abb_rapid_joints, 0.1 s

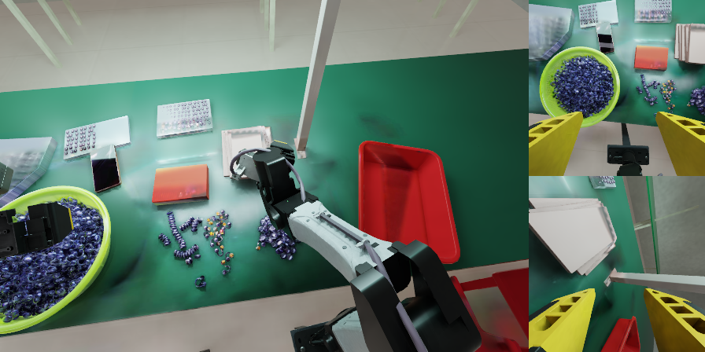R joints 16 89 48 11 24 -60, 437 -173 158, 87 -17 -47, 39 -37 84, 61. L joints 13 77 99 -83 6 11, 279 278 323, 49 2 -87, 2 -100 -1, 94. Camera 68 -68 705, 50 -11 -86, -21 -98 0
T_ROB_R: MoveAbsJ [16.1,89.4,48.0,10.5,23.8,-60.1], vmax, fine, tool0;
T_ROB_R: g_MoveTo 60.8;
T_ROB_L: MoveAbsJ [12.9,77.1,98.7,-82.7,5.8,10.9], vmax, fine, tool0;
T_ROB_L: g_MoveTo 94.0;

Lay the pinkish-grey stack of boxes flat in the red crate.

T_ROB_R: MoveAbsJ [20.0,94.2,45.2,14.8,26.0,-66.9], vmax, fine, tool0;
T_ROB_R: g_MoveTo 59.6;
